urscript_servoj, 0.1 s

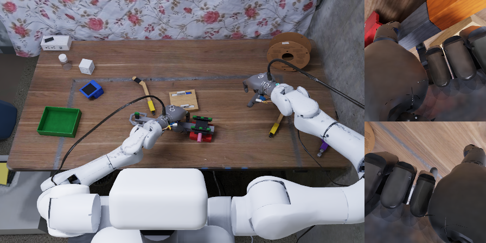R joints 100 -88 -175 -122 -12 -9 17, 532 -299 224, 7 -4 -100, -100 -3 -7, 55, tips -60 -130 237, -57 -196 237, -23 -145 131, -4 -146 130, 13 -153 123. L joints 35 37 59 -111 47 27 -19, 495 -48 43, -1 -24 -97, 99 -11 1, 26, tips -58 155 217, -61 193 217, -29 158 121, -10 158 117, 5 162 110. Camera -166 -42 1252, 50 1 -87, 1 -100 0
servoj([1.7443, -1.5397, -3.0601, -2.1329, -0.2159, -0.1649, 0.3054]) # right
rq_move(106) # right
set_thumb([-0.060, -0.130, 0.237]) # right
set_index([-0.057, -0.196, 0.237]) # right
set_middle([-0.023, -0.145, 0.131]) # right
set_ring([-0.004, -0.146, 0.130]) # right
set_little([0.013, -0.153, 0.123]) # right
servoj([0.6106, 0.6439, 1.0239, -1.9442, 0.8211, 0.4674, -0.3304]) # left
rq_move(185) # left
set_thumb([-0.058, 0.155, 0.217]) # left
set_index([-0.061, 0.193, 0.217]) # left
set_middle([-0.029, 0.158, 0.121]) # left
set_ring([-0.010, 0.158, 0.117]) # left
set_little([0.005, 0.162, 0.110]) # left

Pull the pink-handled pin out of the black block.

servoj([1.7217, -1.5104, -3.0396, -2.1265, -0.2204, -0.1272, 0.2870]) # right
rq_move(99) # right
servoj([0.6088, 0.6437, 1.0245, -1.9442, 0.8211, 0.4677, -0.3335]) # left
rq_move(255) # left
set_index([-0.061, 0.192, 0.217]) # left
